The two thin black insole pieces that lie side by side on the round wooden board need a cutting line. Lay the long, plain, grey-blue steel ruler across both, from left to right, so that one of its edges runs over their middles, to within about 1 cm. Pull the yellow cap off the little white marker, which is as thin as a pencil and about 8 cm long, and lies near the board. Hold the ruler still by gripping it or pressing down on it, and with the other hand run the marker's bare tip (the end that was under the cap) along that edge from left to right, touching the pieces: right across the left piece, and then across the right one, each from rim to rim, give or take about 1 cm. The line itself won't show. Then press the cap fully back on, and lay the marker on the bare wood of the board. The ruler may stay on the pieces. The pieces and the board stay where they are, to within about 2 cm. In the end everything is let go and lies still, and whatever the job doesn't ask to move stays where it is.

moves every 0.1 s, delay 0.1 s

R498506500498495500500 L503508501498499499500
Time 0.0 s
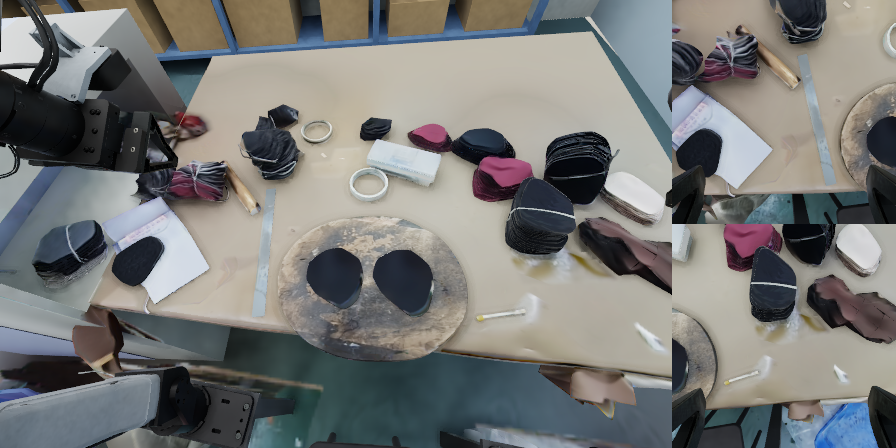C557 R590564292509589546598500481098 L429565321507589545599501484098

R497512499496490499500 L506515502496499499500
R492526498493477499488 L513535505491497498485
R487537497490466500488 L519549509488496497485
R484546497491456501484 L523564509484493497480
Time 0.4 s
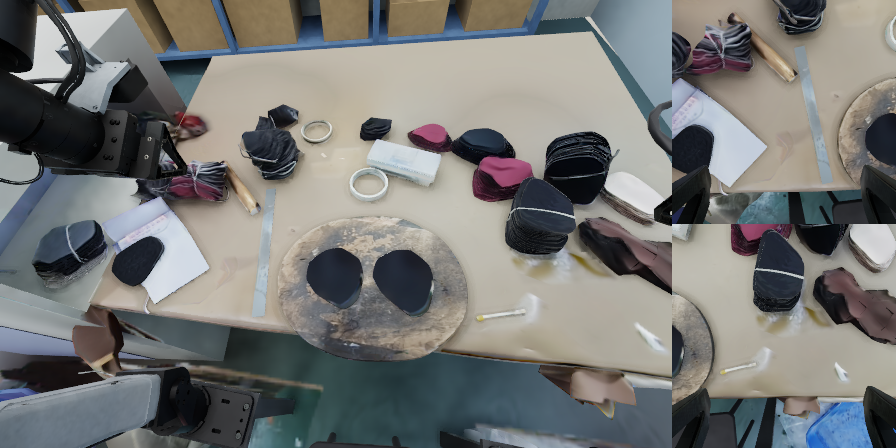C557 R588572291502592539600499497087 L432575322508592538599497485084

R483549498493450502489 L524569508482491498487
R482550498498446505484 L525570507482490500481
R481549498501445507489 L525570507482490502486
R480549498506445510484 L525570507483490503481
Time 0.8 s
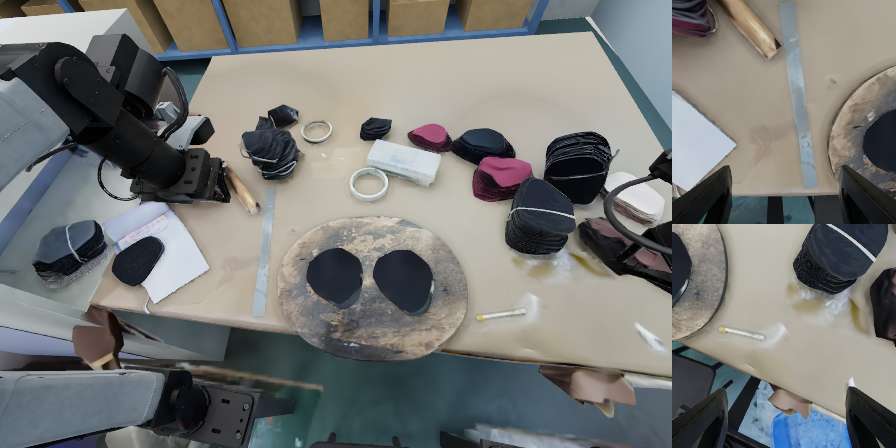C557 R583590288481595524590507543067 L441599325507598518599494492059

R479548499509446512488 L523570507484489505487
R479548499514448514483 L518564504487491505488
R479548499517450516489 L514560502490492505494
R479547498520454517486 L507542500495494503500
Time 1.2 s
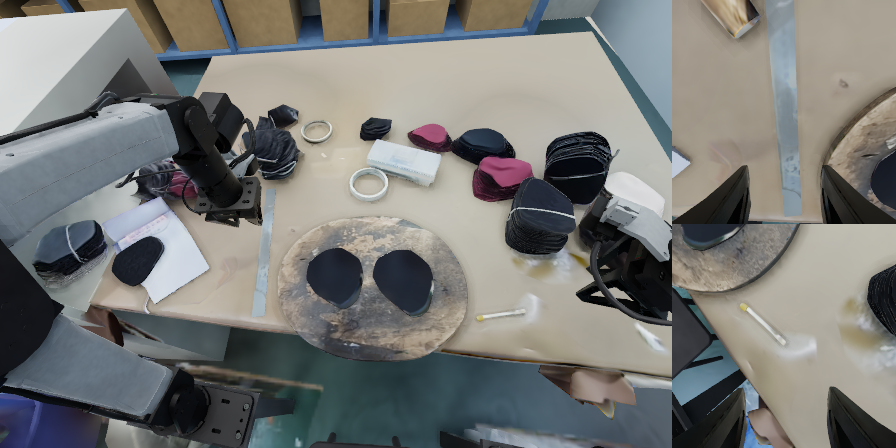C557 R577609287458590513556514582045 L448621327502600502600498500042

R479547499522458517490 L504529499498496502500
R481543500521467515491 L501514499
R483540501518476513495 L501507500
R488528502513485509500 L502504500
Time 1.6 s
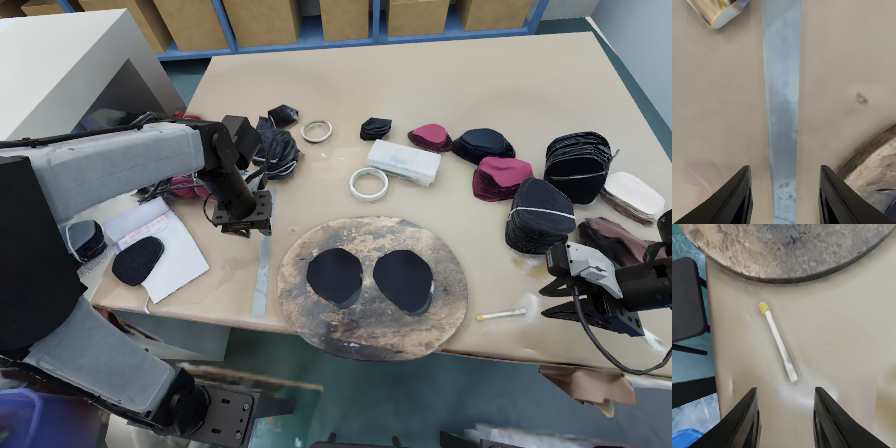C557 R572626286441581508521506598032 L449628327501600500600499504042

R491518502509492506500 L502503501
R494507503506497504500 L502503500
R496502502504499503500 L501503500
R497499502502500503500
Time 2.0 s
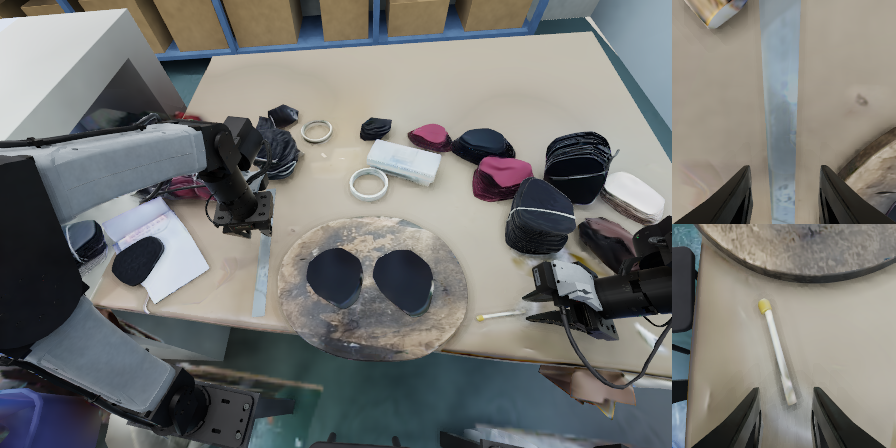C557 R571631286439578509515500599032 L449628327501600500600499504042

R497499502502500503500
R498499502502500503500
R498499502502500503500
R498499502
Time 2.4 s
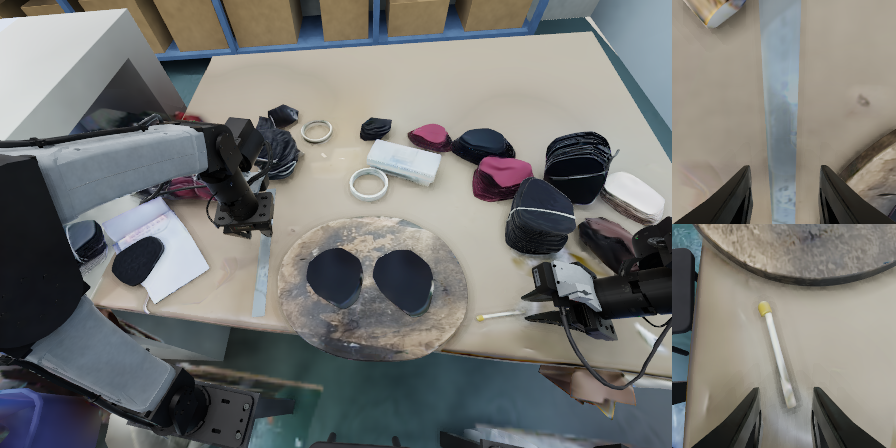C557 R570631286438578510514499599032 L449629327500600500600500504042

hold
hold
hold
hold
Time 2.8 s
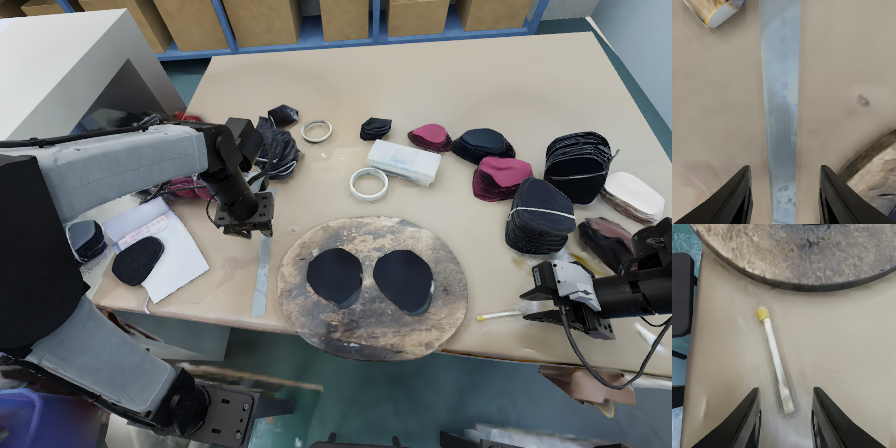C557 R570631286436576510514498599032 L449629327500600500600500504042

hold
R498505499 L500505501
R495509499 L499510501
R490514498 L498518500
R487517498498499500500 L497524499
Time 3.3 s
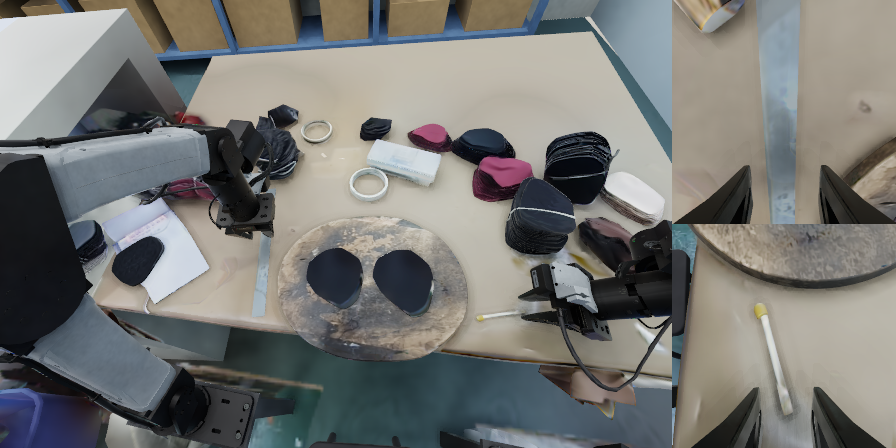C557 R570633287437577513515496599032 L449632328501600501600499504042

R488515497 L497522499
R491512498497500501500 L497517498
R494508499 L497509500
R495506499 L497505500
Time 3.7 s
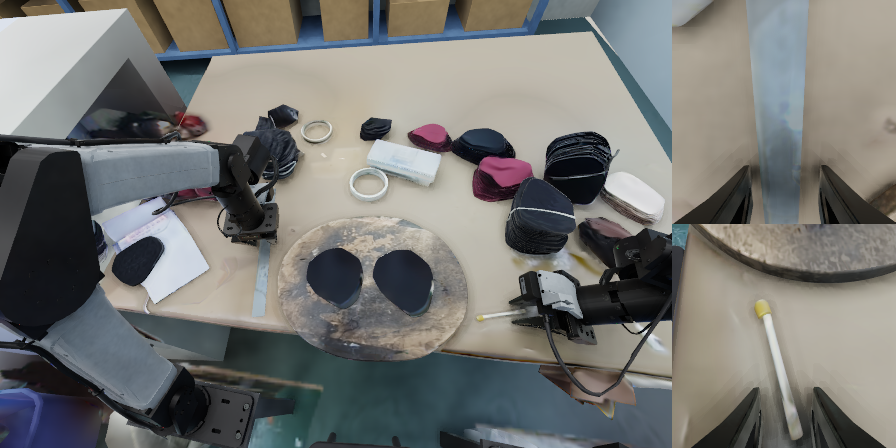C557 R567637286436576512515497599032 L449639327500600500600500504042

R496506498 L497502500
R497506497497499499500 L497501500
R498506496497499498500 L497501500
R498506496497498498500 L497501500
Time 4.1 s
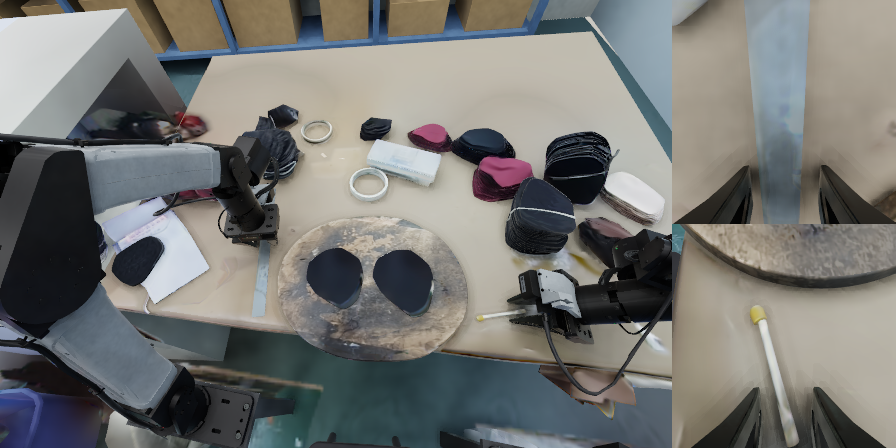C557 R567637287435575513516496599032 L449639327500600500600500504042

R498506496496498498469 L497501500500500500477
R498506496496498498469 L497501500500500500477
R500505498498499497490 L498501500499500500488
R501505498498499497500 L499501499499500500495
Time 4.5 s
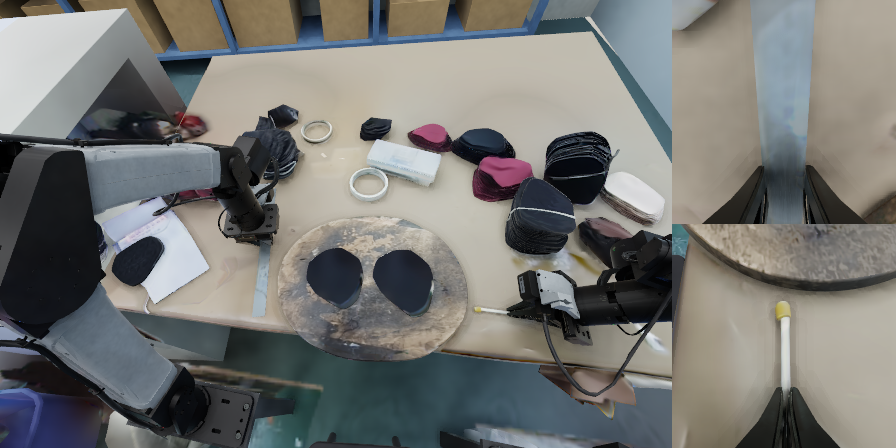C557 R566637286434575512515498599005 L449639328499600501600500504024

R501505498498499497500 L500501499499501500495
R501505498498498497500 L500501499499501500495
R501505498498498497496 L500501499499501500505
R501505498498498497496
R501505498498498497496 L500499499
R501505498498498497496 L500498499
R501501498498498497496 L500489500
R500498498498498497496 L500480501
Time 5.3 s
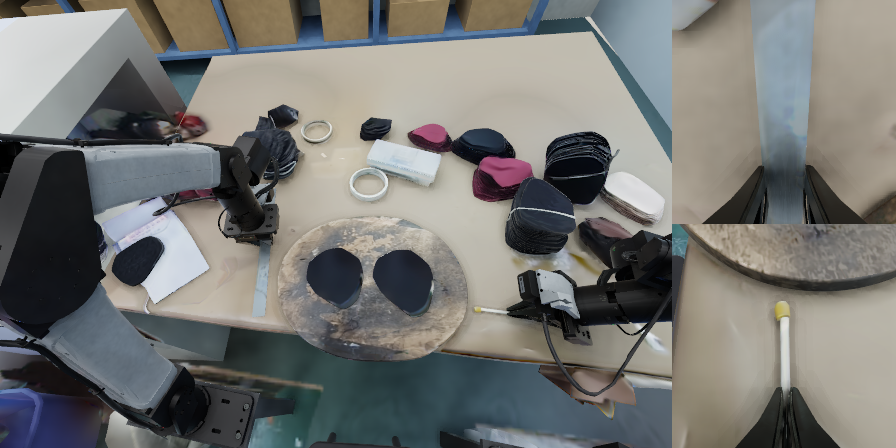C557 R566637286434575512516498599005 L448639327499600500600501503024

R500493498498498497496 L503467501501502499500
R501488500499498497496 L507455507504503498500
R503483501500499497496 L518454507507511497500
R505477506503500496496 L528456508510519496500
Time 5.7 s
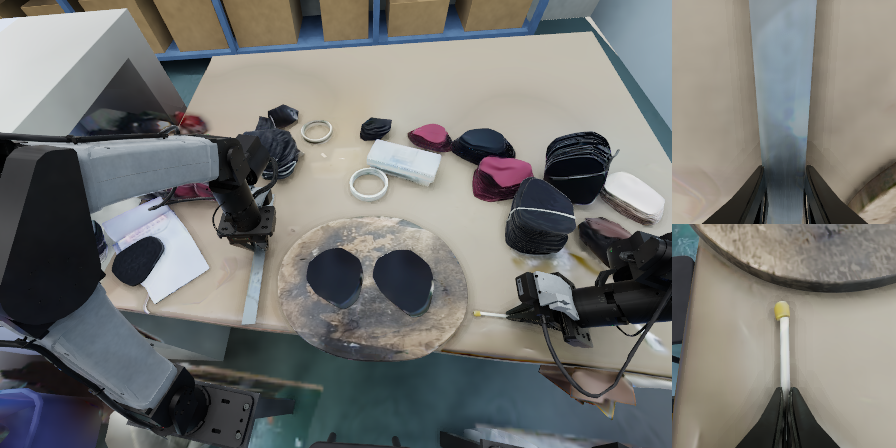C557 R565637283434575507514503599005 L448633323497600491600503500024

R515465510506505496496 L541467501510529496500
R524455511507509496496 L546476495509535496500
R541452508507518496496 L547481492508538496500
R555453504506524496496 L547482490507539496500
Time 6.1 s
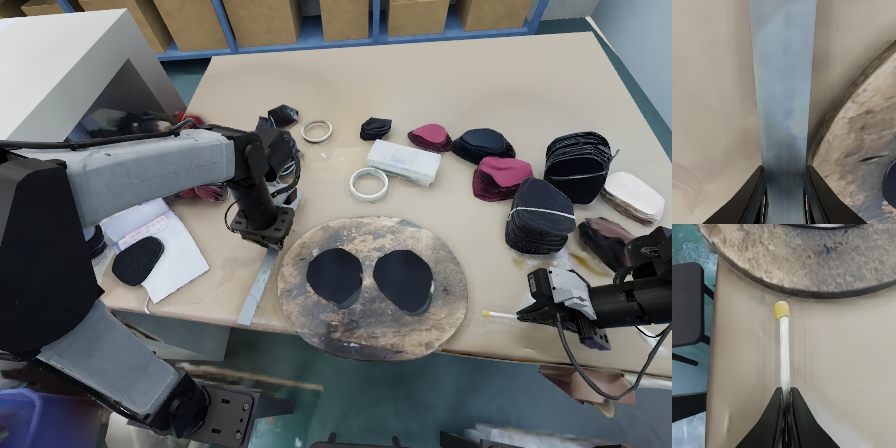C557 R570628283436576512522503598005 L460630319496600494594501466024

R560458499506527496496 L547484489506539496500
R559461496505526495496 L547485489506539495500
R546468497505520495496 L548486490506539495500
R535473499505514495496 L550487491506539495500
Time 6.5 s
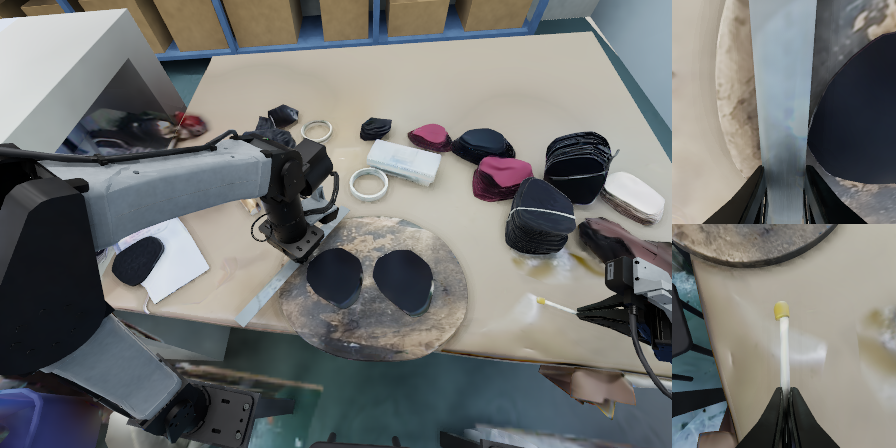C557 R588619280443576531549502587005 L473630312496600495572500431024

R520479501504508496496 L552488491505540495500
R513482503504505496496 L552491491504540495500
R508484504504503496496 L551492490504540495500
R508484504504502497496 L551492489503540495500
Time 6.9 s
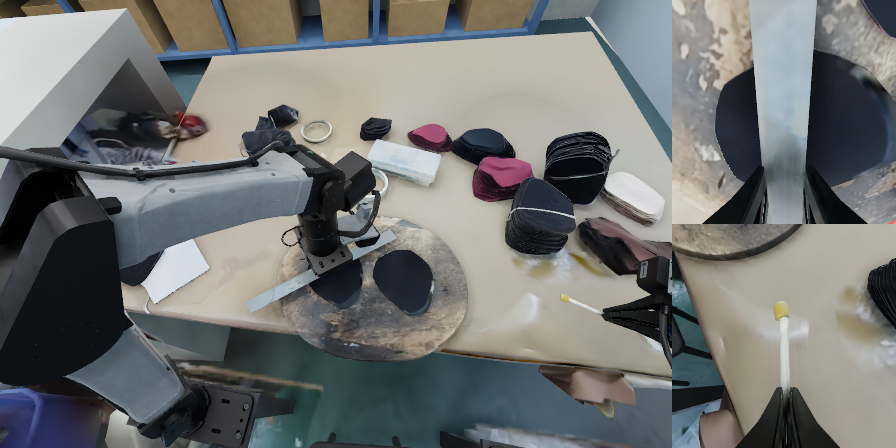C557 R591618280445576534553501585005 L487630307496600497537499407024

R508484504503502497496 L550491489503538495500
R508485504504502496496 L547491490503535495500
R506488504504502496496 L536490493503527495500
R503492502502502498496 L528489496502519495500
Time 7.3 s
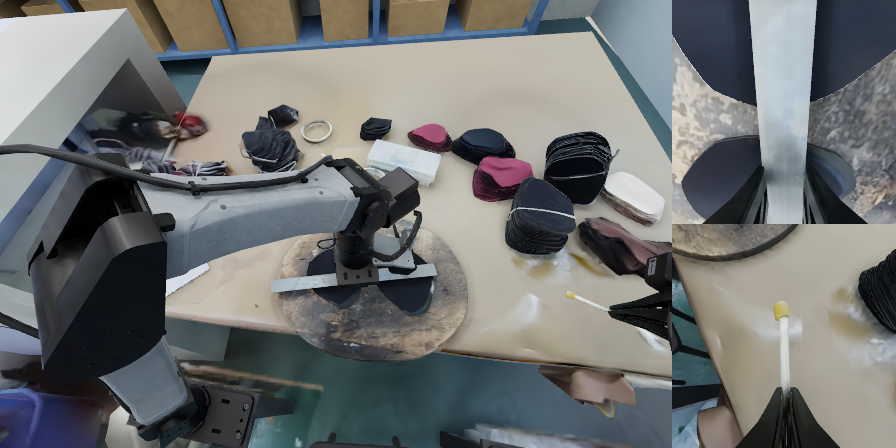C557 R592615280448577536554498584005 L500632302496600498501498400024

R501496502 L519488500502511496500
L515488502502506496500
L512488502502503496500
L511488502502501496500
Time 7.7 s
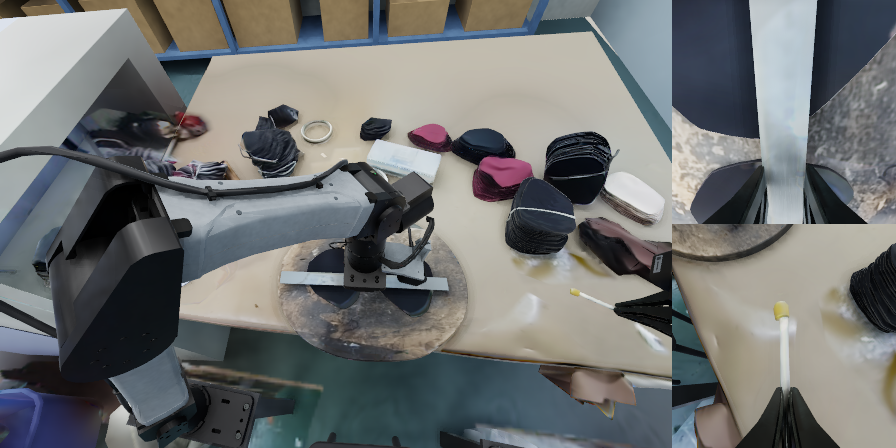C557 R593614280449577537555497583005 L502632301497600498492498400024

L512488502502501496500
L512488502502501496500
L509490502502500496500
L505493500
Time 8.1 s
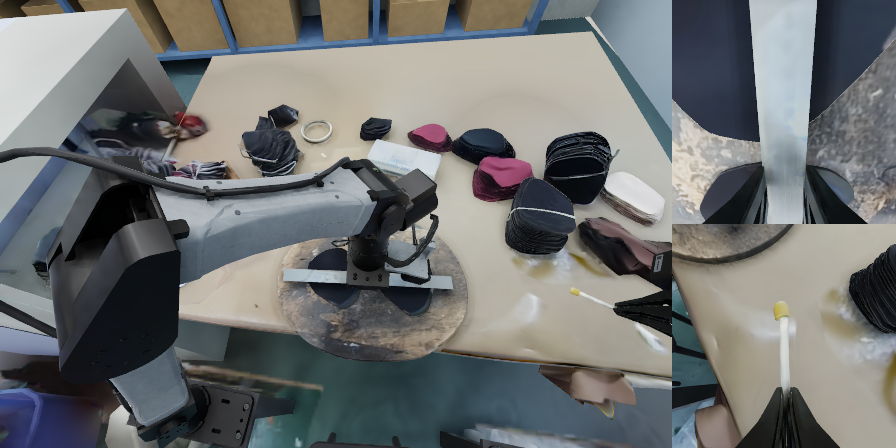C557 R593614281448577537556497583005 L504630302499600500491500400024

L503495500
L502495500
L502495500
L502495501
L501495501
L501495501
L501496501
L501496501
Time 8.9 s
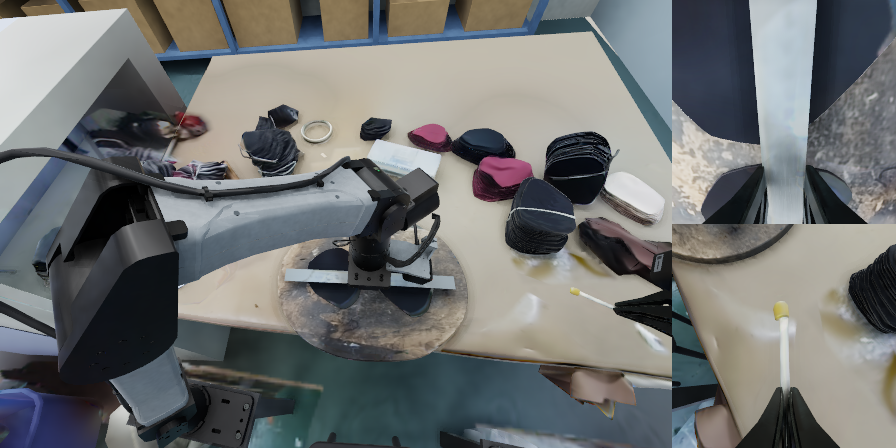C557 R593614281448577537556497583005 L504630302499600500491500400024

L500498500
hold
hold
hold
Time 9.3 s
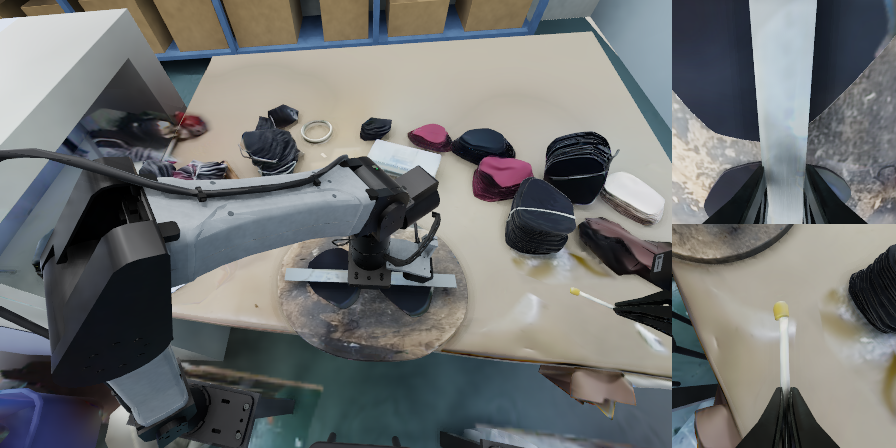C557 R593614281448577537556497583005 L504629302500600500491500400024

hold
L499504500
L499507500
L498512500
L496517499
L493518497
L491518495498500504500
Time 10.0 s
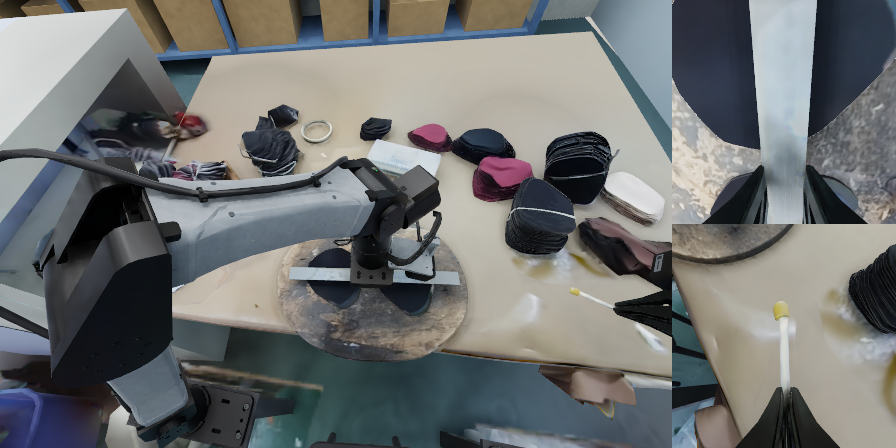C557 R593614281448577537556497583005 L506630303503600502492502400024

L493515496498500503500
L493514496498499503500
L492513496498500504500
L492513496498500504500
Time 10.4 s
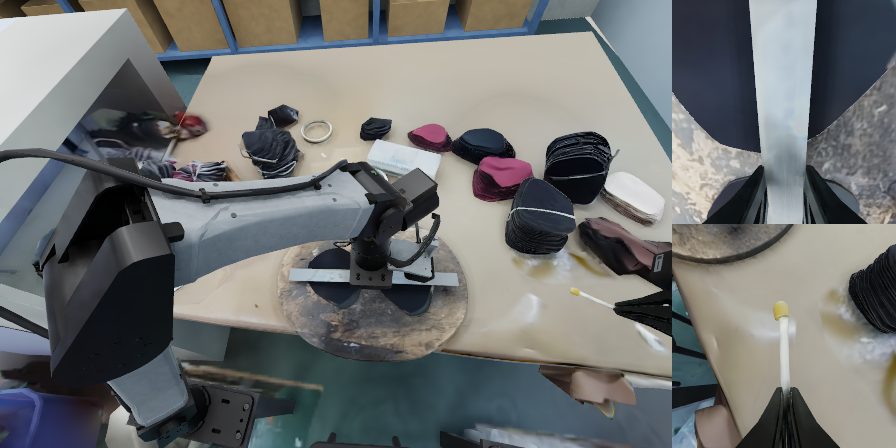C557 R593614281448577537556497583005 L506631303503600502492502400024

L492513496498500504500
L492513496498500504500
R493500502499498502496 L494512497498500503514
R485501504498497504496 L496509498498500502510
R467501509495495509496 L497508499499500502505
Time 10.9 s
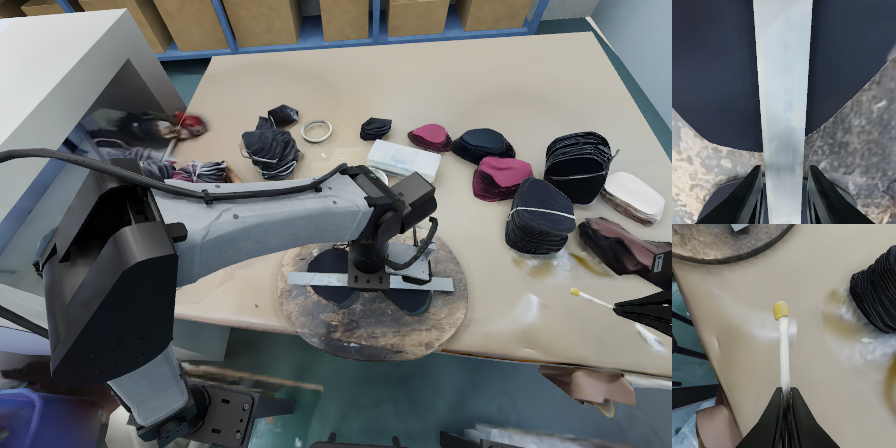C557 R592614281447577536555498584005 L504632302502600501492501400035

R450502514493493513496 L497507499
R435503516488492517496 L498501500
R427505515484493519496 L499494500
R424507514480493520496 L500485501
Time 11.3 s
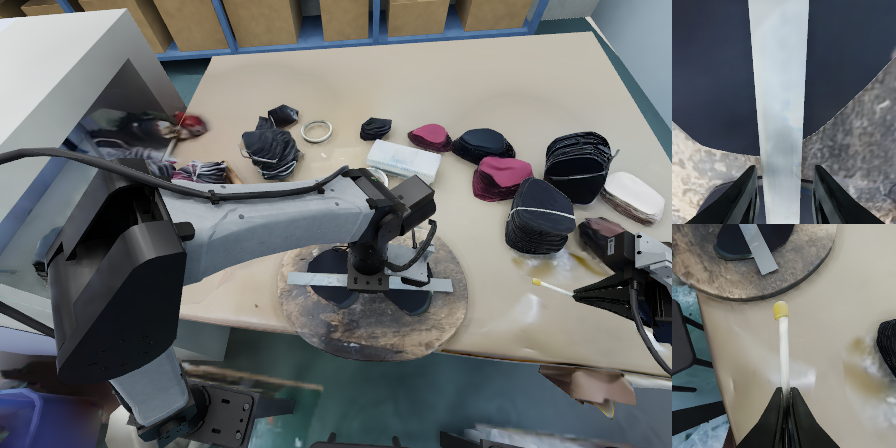C557 R574612287435572524542508590005 L504633301500600500492500400035

R424509513476494520496 L502478503501500498500
R425509514474494517496 L505465505504502489500
R427505518474493514496 L505455505506504482500
R428502522474493511496 L498450501510509471500
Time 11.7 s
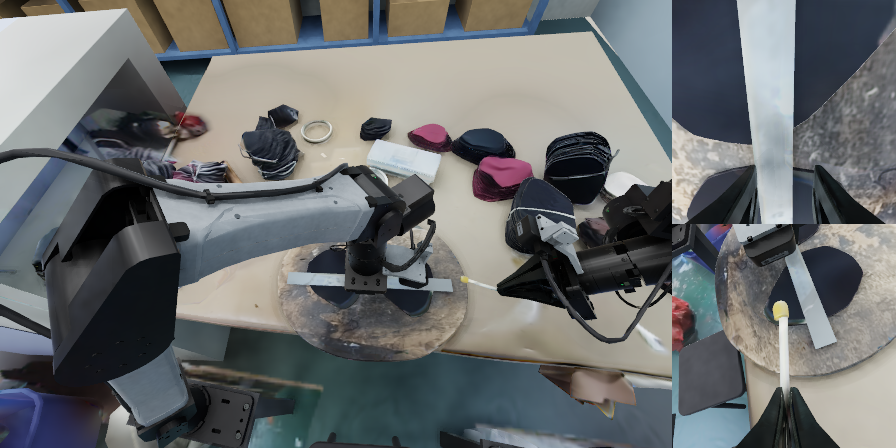C557 R548614291422563497525536590005 L503629300503600500490500400035

R428502523473493509496 L492454500513513464500
R432503518472493506496 L483463495516517463495
R436504516473493504496 L482469491519521465495
R451505512478495502496 L482471488524524467495
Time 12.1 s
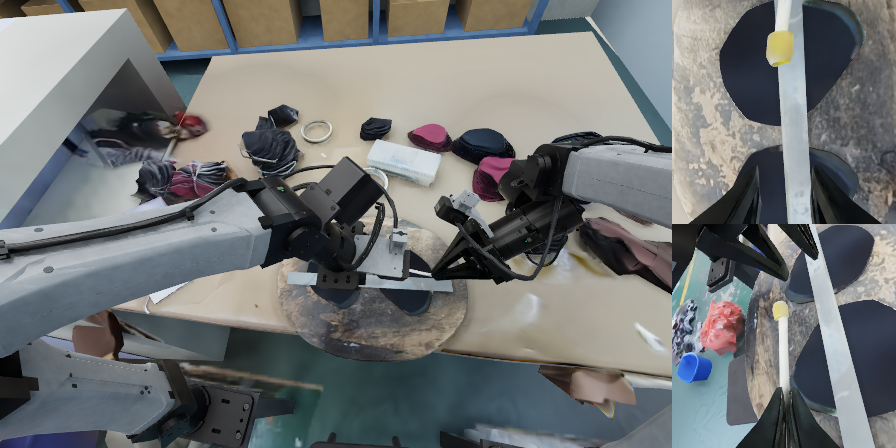C557 R525613297421553471511560579005 L500618302544588517485526405031

R464507509484497501496 L484471488528525469500
R481506505490499500496 L489476488528523474500
R490506503494500500496 L495482489528520479500
R495507502496501500496 L506493493520515487500
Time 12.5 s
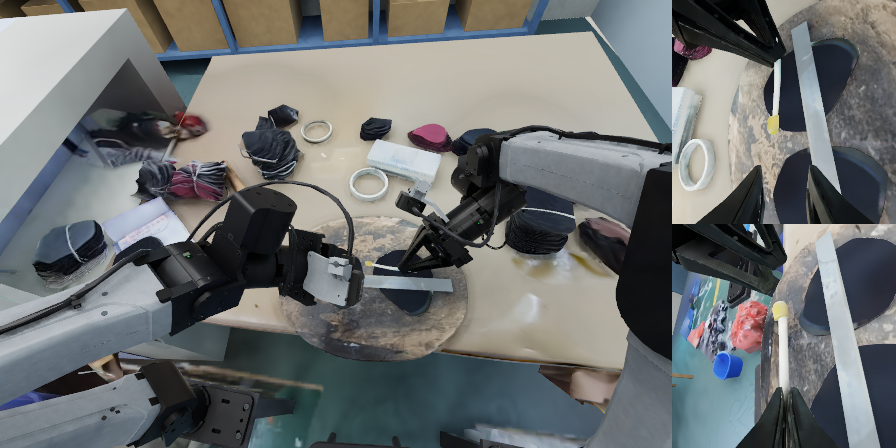C557 R517613299421550463509568573005 L496611301574560529482560422028

R496508501496500500496 L512502498513511493500
R497508500497500500496 L514505501506506497500
R497508500 L511508501502504500500
R497507500 L507504498
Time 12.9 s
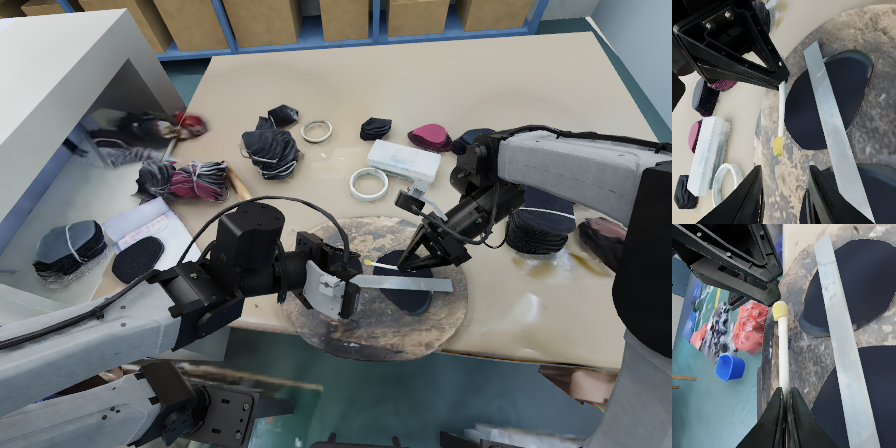C557 R517614299421549463510570571005 L500613301580553529480568430028

R498505500 L504499499
R499503500 L503495499
L503495499
L503495499
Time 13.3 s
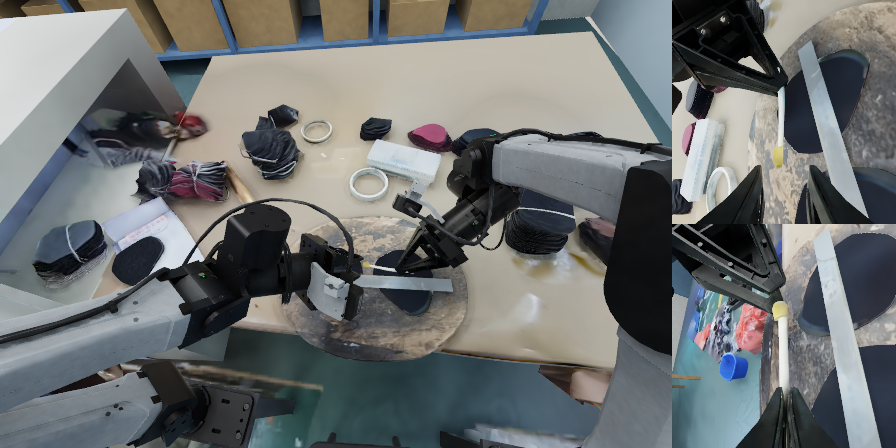C557 R516615299421548462509571570005 L500614301580553528480568430028

L502495499
L502495500
L502495500
L502495500
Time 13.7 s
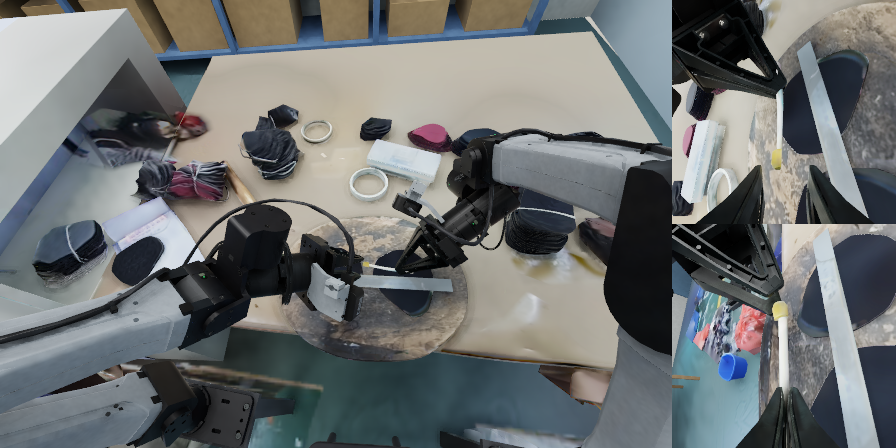C557 R516615299421548462509570570005 L500614301580553528479568430028

L502495500
L501495500
L501495501
L501496501
L501496501
L501496501
L501496501
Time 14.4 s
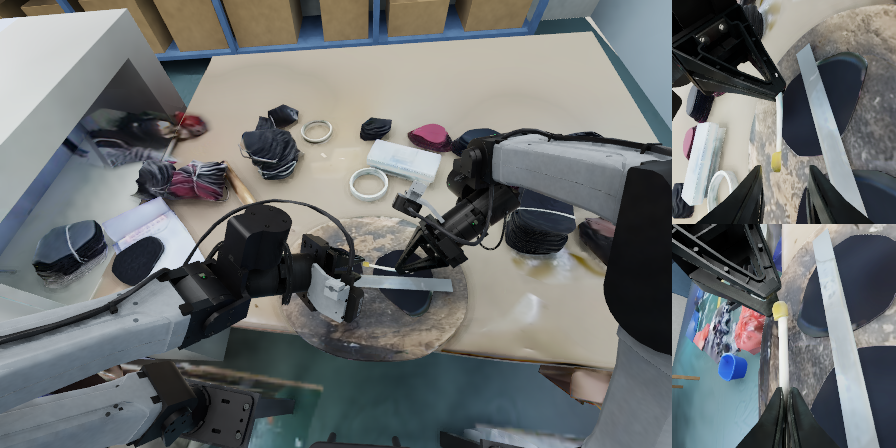C557 R516615299421548462509570570005 L501613301580553528479569431028

L501497501
L501498501
L501498501
hold
hold
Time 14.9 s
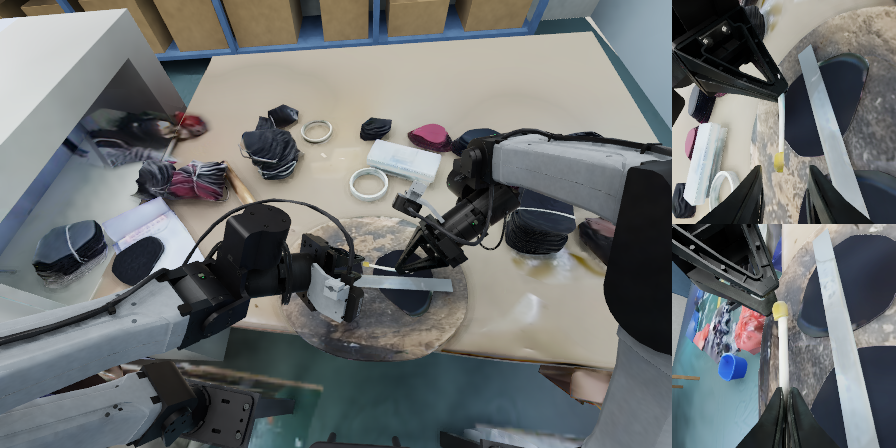C557 R516615299421548462509570570005 L501613301580553528479569431028

hold
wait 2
L501501502
L503502503501501502500
L505504504501501503500
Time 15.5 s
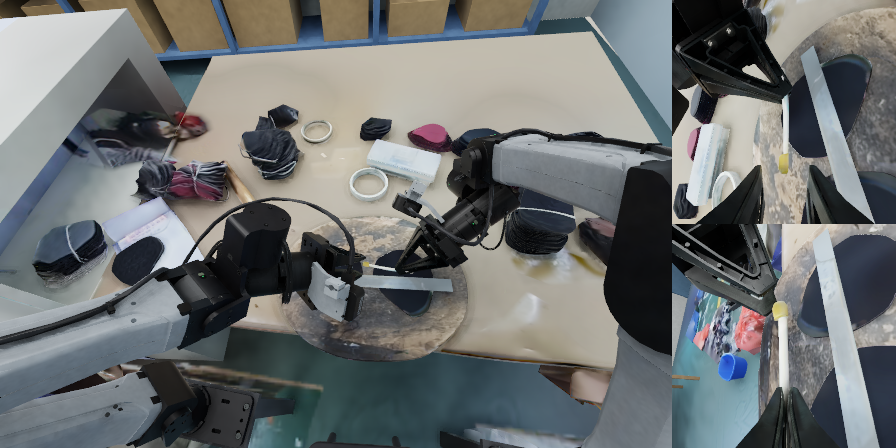C557 R516615299421548462509570570005 L501612301581552528479570432028

L506508504500501504500
L504513503499500504500
L502513503499499503500
L500510503499499503500
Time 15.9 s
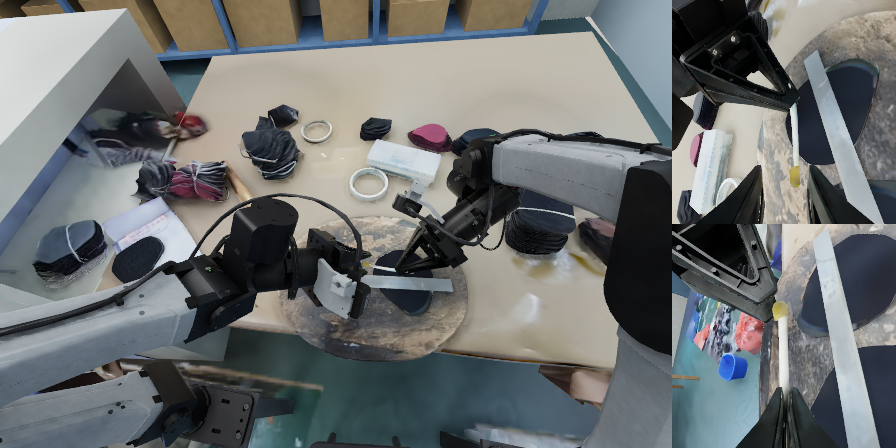C557 R516615299421548462509571570005 L504612302581552527477570433028

L499509502499499503500
L499509502499499503500
L498510502499499503500
L498510502499499503472
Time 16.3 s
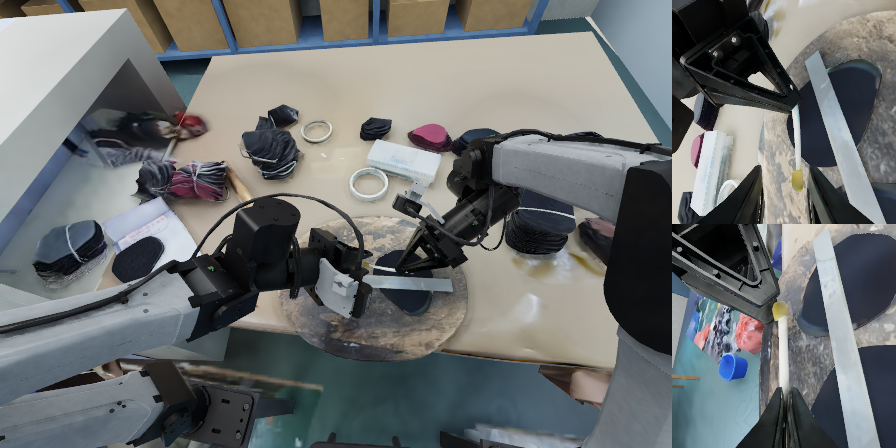C557 R516615299421548462509571570005 L504612302581552527477570433028

L498507501499499502472
L499503502500499501492
L499501502
L499501502
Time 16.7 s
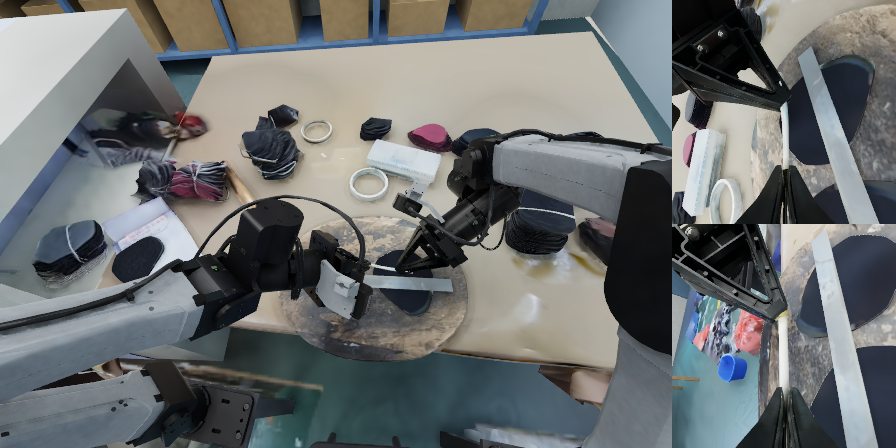C557 R516615299421549462510570570005 L504614302580554526475569432005

L499501502
L499501502
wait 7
R503502499500499499496 L497502503500498501497
R506504498499499497496 L494504505500497502497
R509506497499499495496 L491507507500495504497
R513509497499499493496 L488509510500493505497
R516511496499498492496 L485511512500491506497
R519513494498498490496 L481514515501489507497
R521514493498497489496 L477516517501487509497
R525516492498497487496 L474518519501485510497
R525516492498497488496 L474517519501485510497
R525516492498497488496 L474517520501486509497
R525511493498497492496 L473511516501489507497
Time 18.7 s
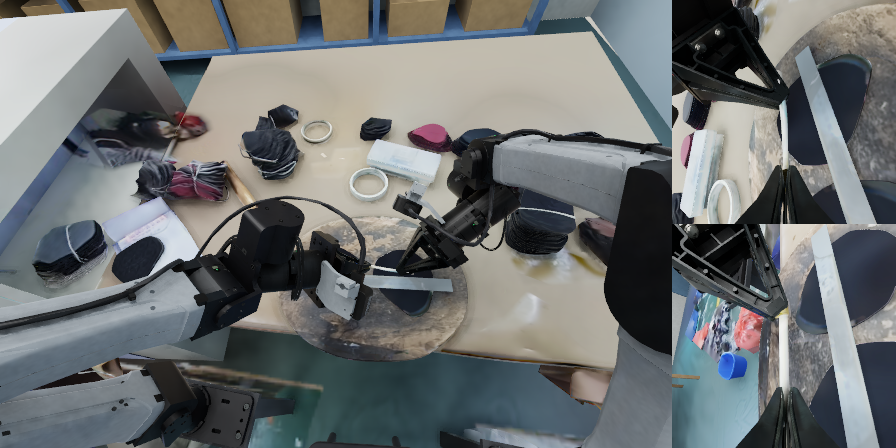C557 R517616299422549462510571570005 L504614302580555526475569432005

R525507493499498495496 L473506513501493504497
R525504496501499499496 L472502510501496502497
R520501497503500503496 L476497505502500499497
R510499502505500504496 L488497490499506498497
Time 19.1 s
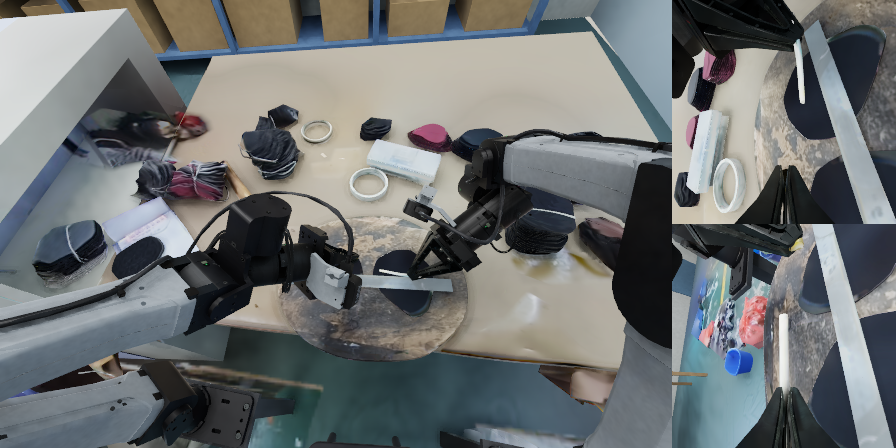C557 R522616297423549459511573568005 L497614307577555533478570432005

R508499505504501503496 L495500484498507498497
R506498506504501502496 L498503484496506498497
R506499506503502502496 L498504485496505498497
R505499507503502501496 L498503486496505499497
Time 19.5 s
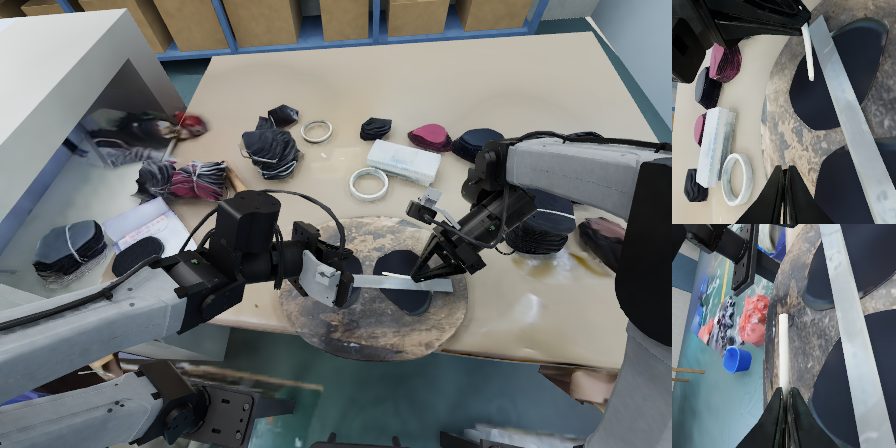C557 R522616296423549459508572569005 L497613307578554531477571433005

R505499507502502501496 L498503486496505499497
R504499505 L499502489497504499497
R502499504 L500501493498502499497
R501499503 L499502496
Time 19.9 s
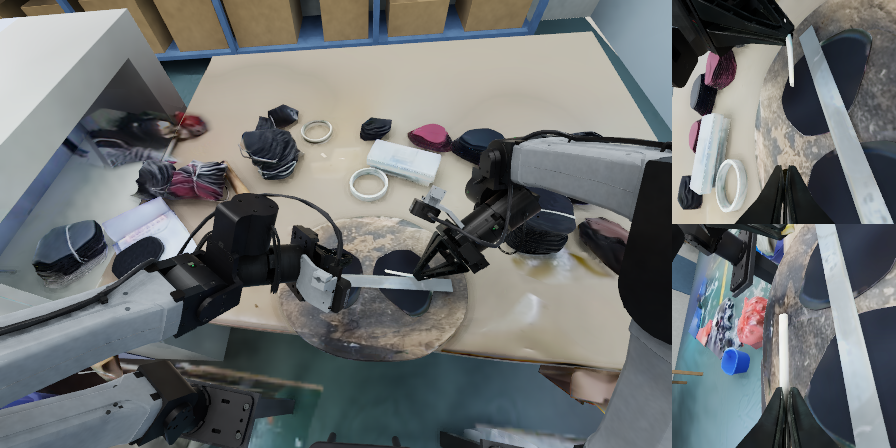C557 R524616297422548461509571569005 L496613304580554527476570433005

R500499503 L499501498
R500499503
R500499502
R500499502
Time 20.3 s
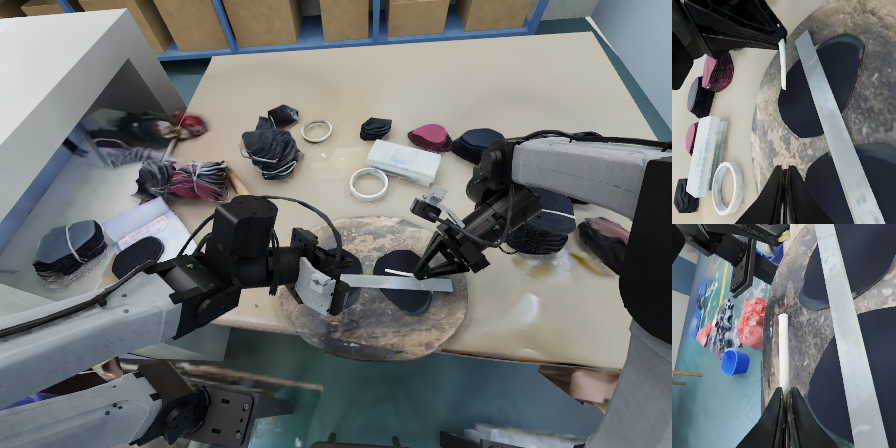C557 R524616297422548461509571570005 L496613303580554527475569432005

R500499502
R500500502
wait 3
L502503501499498502497
L503505501499495505497
